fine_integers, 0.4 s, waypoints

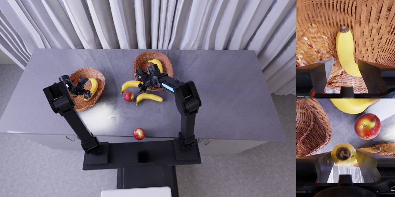R 392 -9 139, 33 57 -75, -80 59 11, 37. L 404 368 60, 39 -29 -87, 56 83 -3, 51. Camera -199 -49 1052, 47 0 -88, -5 -100 -2
39246,-941,13927,-10761,22509,5383,3717,40450,36760,6028,7694,25351,-2378,5057

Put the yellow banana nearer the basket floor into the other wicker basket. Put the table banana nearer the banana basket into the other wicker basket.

39254,-940,13939,-10766,22496,5381,0,42587,30482,13085,1719,27906,-5195,6596
